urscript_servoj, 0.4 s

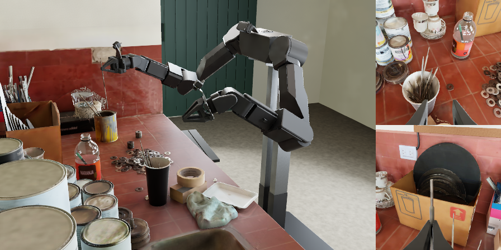R joints -46 24 7 -72 -34 21 33, 787 -276 369, 93 36 -9, 36 -93 1, 2. L joints 21 -37 5 101 48 -12 -60, 625 342 304, 86 -29 -43, -31 -95 1, 24. Torso joints 0. Base. Camera 1148 1648 792, -35 -87 -34, -93 38 0
servoj([-0.7973, 0.4222, 0.1167, -1.2533, -0.5976, 0.3610, 0.5780]) # right
rq_move(249) # right
servoj([0.3735, -0.6517, 0.0825, 1.7710, 0.8380, -0.2048, -1.0433]) # left
rq_move(195) # left
set_torso([0.000])
set_base([0.000, 0.000, 0.0000])

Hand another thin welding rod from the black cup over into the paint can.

servoj([-0.8018, 0.4331, 0.1132, -1.2225, -0.5773, 0.3562, 0.5525]) # right
rq_move(255) # right
servoj([0.3548, -0.6570, 0.0946, 1.7580, 0.8242, -0.1971, -1.0341]) # left
rq_move(193) # left
